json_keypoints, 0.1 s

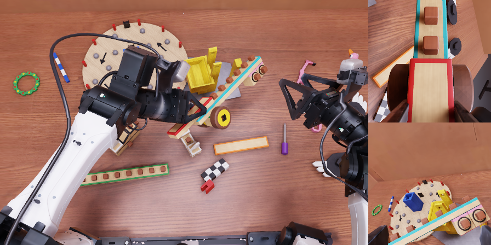R 320 -218 331, 81 53 -26, 38 -81 -45, 69. L 297 -18 247, 9 -81 -59, -33 -58 74, 31. Camera 48 24 895, 32 -2 -95, -3 -100 1
{"right": {"points": [223.0, -281.6, 362.2, 302.9, -182.2, 351.5, 337.1, -254.0, 311.3]}, "left": {"points": [286.9, 78.5, 317.6, 288.7, -32.9, 266.3, 305.8, -3.3, 228.2]}}

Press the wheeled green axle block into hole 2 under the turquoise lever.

{"right": {"points": [223.6, -282.0, 351.0, 299.8, -179.6, 338.5, 336.6, -251.6, 298.6]}, "left": {"points": [298.2, 55.2, 287.0, 300.7, -43.0, 217.4, 311.8, -31.9, 205.0]}}
